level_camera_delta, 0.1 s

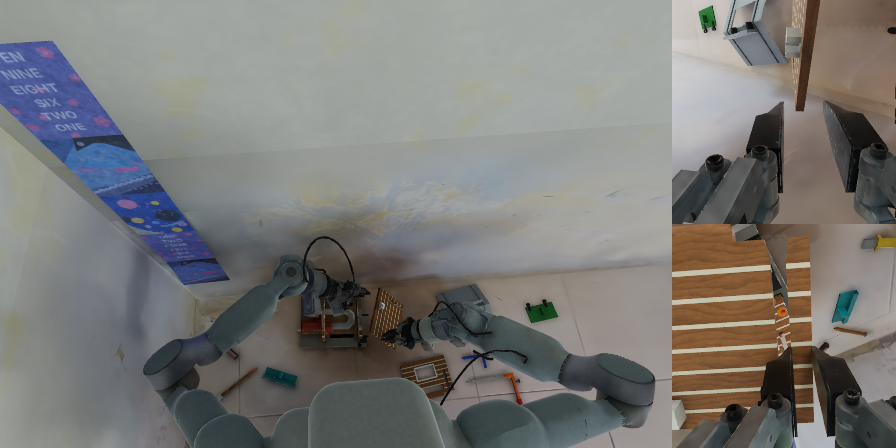R 138 1349 232, -67 74 -1, -24 -23 -94, 13. L 80 1301 355, 71 70 5, -70 71 -6, 24. Camera 1572, -1 91 41, 100 1 0

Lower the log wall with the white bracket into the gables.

R497494505502496502487 L497501502500500501499
